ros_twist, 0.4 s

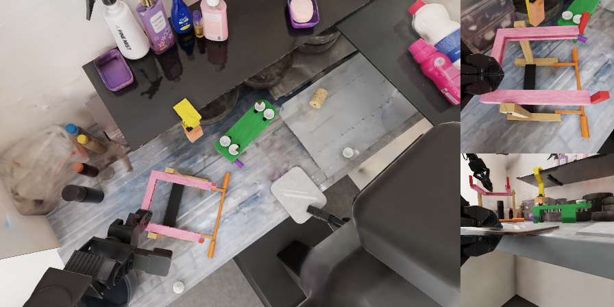R 38 -85 1, 86 49 -13, -11 -6 -99, 8. L 317 350 191, 29 -30 -91, -63 66 -42, 0. Camera 188 155 950, 18 -12 -98, -56 -83 0

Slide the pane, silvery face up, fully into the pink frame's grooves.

right_twist: {linear: {x: 0.000, y: -0.002, z: 0.062}, angular: {x: -0.01, y: 0.03, z: 0.00}}
right_gripper: {position: 0.000}
left_twist: {linear: {x: 0.000, y: 0.000, z: 0.000}, angular: {x: 0.00, y: 0.00, z: 0.00}}
left_gripper: {position: 0.000}
